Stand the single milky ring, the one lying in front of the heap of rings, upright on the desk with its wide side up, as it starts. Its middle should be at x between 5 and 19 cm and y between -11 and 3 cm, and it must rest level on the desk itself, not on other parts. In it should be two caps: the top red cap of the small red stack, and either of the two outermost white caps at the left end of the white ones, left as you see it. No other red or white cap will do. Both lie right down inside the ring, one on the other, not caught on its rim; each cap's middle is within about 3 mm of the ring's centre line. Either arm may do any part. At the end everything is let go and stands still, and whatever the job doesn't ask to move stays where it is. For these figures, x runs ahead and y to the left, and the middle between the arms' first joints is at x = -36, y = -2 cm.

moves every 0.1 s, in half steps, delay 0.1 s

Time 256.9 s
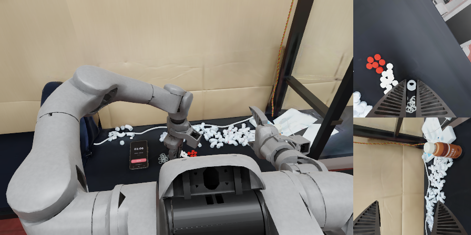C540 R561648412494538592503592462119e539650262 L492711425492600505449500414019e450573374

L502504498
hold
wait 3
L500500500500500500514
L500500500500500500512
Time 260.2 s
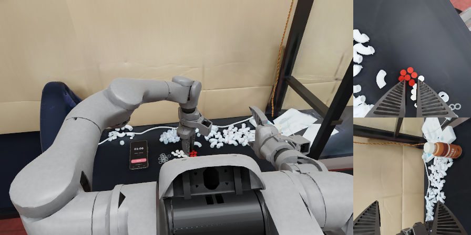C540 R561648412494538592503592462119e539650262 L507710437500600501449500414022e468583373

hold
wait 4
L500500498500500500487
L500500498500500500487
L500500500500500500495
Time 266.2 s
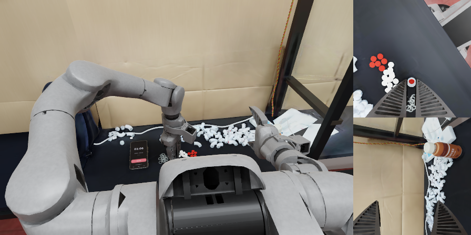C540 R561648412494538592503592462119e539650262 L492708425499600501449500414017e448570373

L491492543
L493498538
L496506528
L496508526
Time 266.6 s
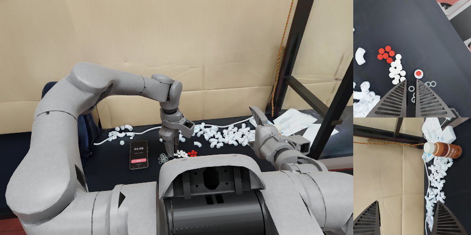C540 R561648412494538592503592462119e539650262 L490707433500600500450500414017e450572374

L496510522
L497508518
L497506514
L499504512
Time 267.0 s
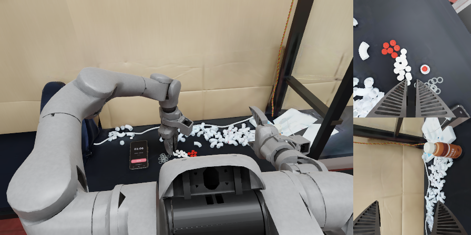C540 R561648412494538592503592462119e539650262 L489709436500600501450500414017e452576374

L499504510
L499502508
L500504506
L500506506
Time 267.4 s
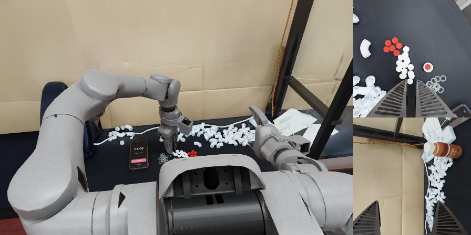C540 R561648412494538592503592462119e539650262 L488709438500600501450500414017e453577374

L498506506
L500504504e514502499
Le514500499
L506494504
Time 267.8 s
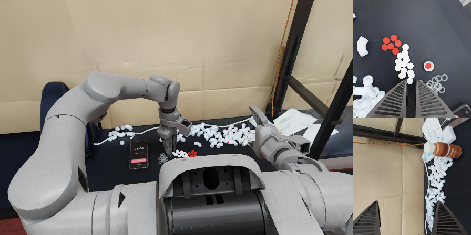C540 R561648412494538592503592462119e539650262 L488711438499600500449500414017e455578374

L502494504
L502494502
L502496502
hold
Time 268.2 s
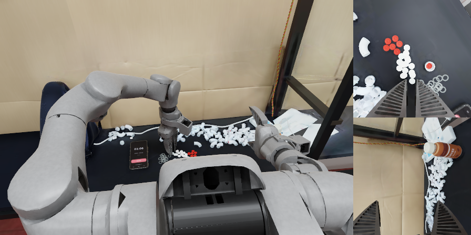C540 R561648412494538592503592462119e539650262 L488711439499600500449500414017e455578374

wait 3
L498502500
L496506498
L496508498
L498508498
L500506498
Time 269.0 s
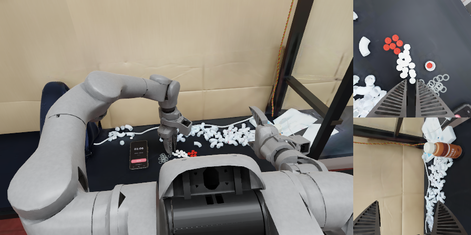C540 R561648412494538592503592462119e539650262 L488711439500600501449501414017e455578374

L500506496
L500506496
L500504496
L498504498
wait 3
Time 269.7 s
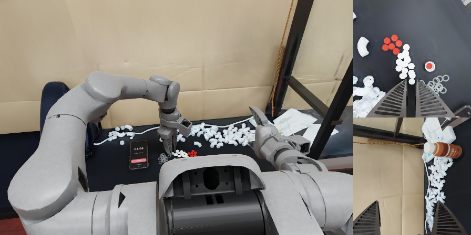C540 R561648412494538592503592462119e539650262 L488712439500600501449500414017e455579374

hold
hold
L500502500
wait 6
L500500500500500502492
L500500500500500502492
hold
hold
hold
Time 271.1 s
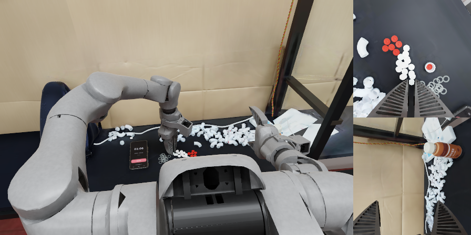C540 R561648412494538592503592462119e539650262 L488712438499600500449500414011e455578374

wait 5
L500490500
L500478500
L506472480
L511472467
L513476467
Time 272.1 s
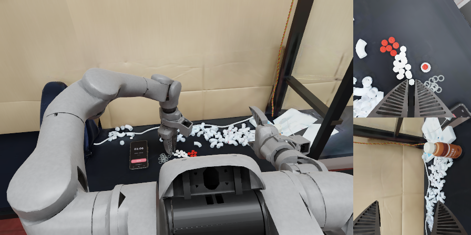C540 R561648412494538592503592462119e539650262 L489709434498600500449499414011e453575374

L510484475
L510492477
L508496479
L507496483
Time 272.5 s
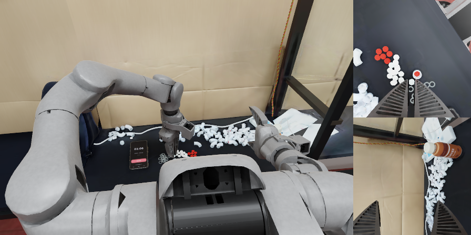C540 R561648412494538592503592462119e539650262 L490707429498600501449500414011e451570373

L507496487
L507496488
L505496490
L505500492
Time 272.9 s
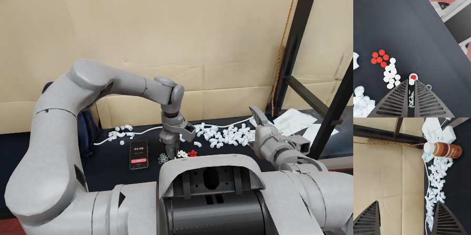C540 R561648412494538592503592462119e539650262 L490707427498600501449500414011e450569373

L505502492
L505502492
L504502494
L504500496
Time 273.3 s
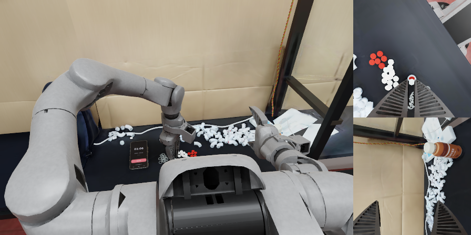C540 R561648412494538592503592462119e539650262 L490708426498600501449500414011e450569373

L504500496
L504500496
L504500496
L504500496
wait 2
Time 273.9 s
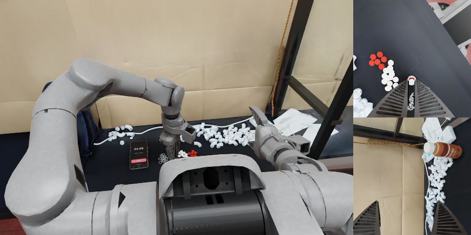C540 R561648412494538592503592462119e539650262 L491708426499600500449500414011e449569373

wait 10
L500498500500500498507
L500498500500500500507
hold
hold
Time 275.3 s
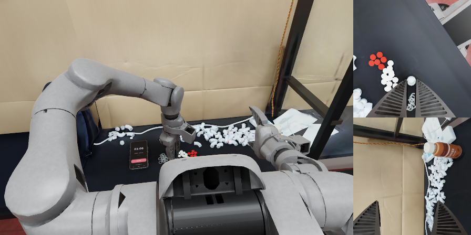C540 R561648412494538592503592462119e539650262 L491708426499600500449500414017e449569373

hold
hold
L498488502
L496476504
L485456511500500498525
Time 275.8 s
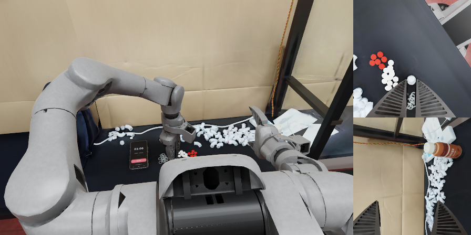C540 R561648412494538592503592462119e539650262 L490706426499600500449500414017e448567373

L475440516500502498525
L460440527500502500524
L451446534500500500514
L466468527502500500507
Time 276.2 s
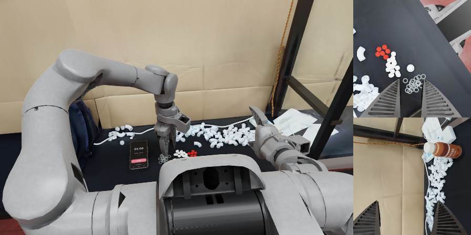C540 R561648412494538592503592462119e539650262 L483695430500600499449499414052e445562371

L487488513
L496500502
hold
L498500504
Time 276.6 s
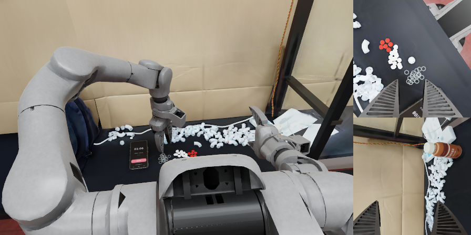C540 R561648412494538592503592462119e539650262 L482694431500600500449499414052e443561371

L498500504
hold
hold
hold
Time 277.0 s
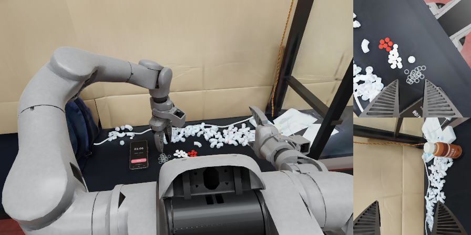C540 R561648412494538592503592462119e539650262 L481694431499600500449500414052e443561371

hold
hold
hold
hold
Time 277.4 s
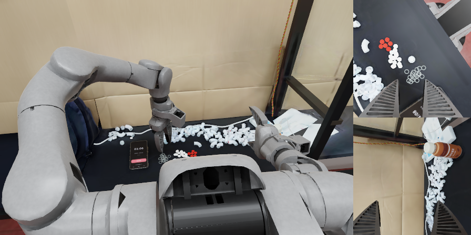C540 R561648412494538592503592462119e539650262 L481694431499600500449500414052e443561371

hold
hold
hold
hold
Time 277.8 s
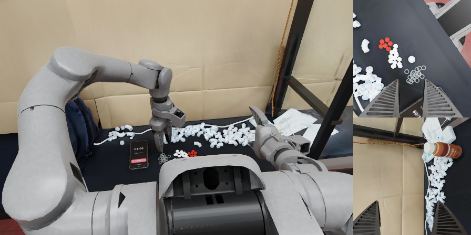C540 R561648412494538592503592462119e539650262 L481694431499600500449500414052e443561371

hold
hold
hold
hold
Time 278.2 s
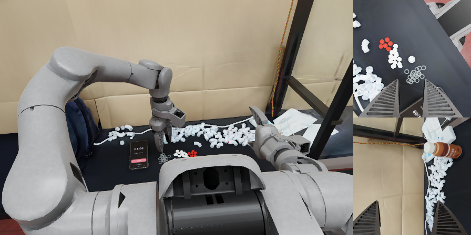C540 R561648412494538592503592462119e539650262 L481694431499600500449500414052e443561371

done
